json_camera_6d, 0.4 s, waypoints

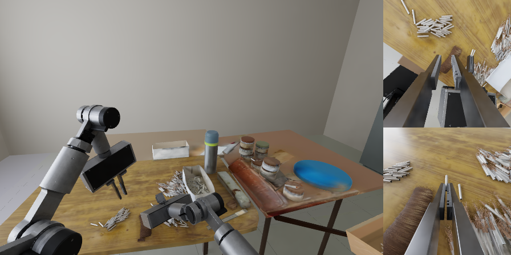R -148 319 729, -49 30 82, 80 -20 56, 3. L -243 232 638, 11 86 49, 59 -46 67, 15. Base. Camera 581, 1 -94 -34
{"right": {"position": [-0.148, 0.319, 0.729], "rotation": [-0.332, -0.932, 0.144, 0.804, -0.200, 0.559], "gripper": 0.003}, "left": {"position": [-0.243, 0.232, 0.638], "rotation": [-0.800, -0.220, 0.559, 0.591, -0.455, 0.666], "gripper": 0.015}, "base": [0.000, 0.000, 0.000]}

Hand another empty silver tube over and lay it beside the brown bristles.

{"right": {"position": [-0.145, 0.317, 0.731], "rotation": [-0.332, -0.933, 0.140, 0.806, -0.204, 0.555], "gripper": 0.000}, "left": {"position": [-0.243, 0.232, 0.638], "rotation": [-0.800, -0.219, 0.559, 0.591, -0.454, 0.667], "gripper": 0.014}, "base": [0.000, 0.000, 0.000]}
